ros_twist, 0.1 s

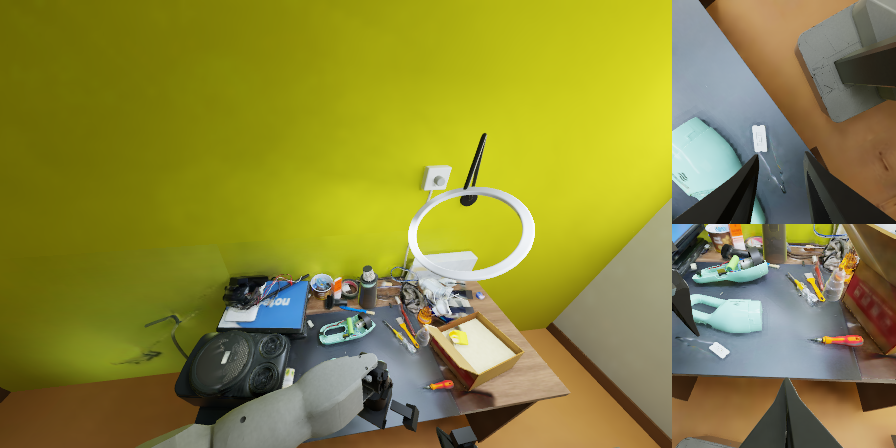R 308 -197 132, 85 14 -50, 17 -99 0, 0. L 355 -52 102, -9 -16 -98, -88 47 1, 37. Base. Camera 150 59 870, 83 1 -56, 1 -100 0

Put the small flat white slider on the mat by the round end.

right_twist: {linear: {x: 0.000, y: 0.000, z: 0.000}, angular: {x: 0.00, y: 0.00, z: 0.00}}
right_gripper: {position: 0.000}
left_twist: {linear: {x: 0.000, y: 0.000, z: 0.000}, angular: {x: 0.00, y: 0.00, z: 0.00}}
left_gripper: {position: 0.037}
cmd_vel: {linear: {x: 0.048, y: 0.011}, angular: {z: -0.01}}
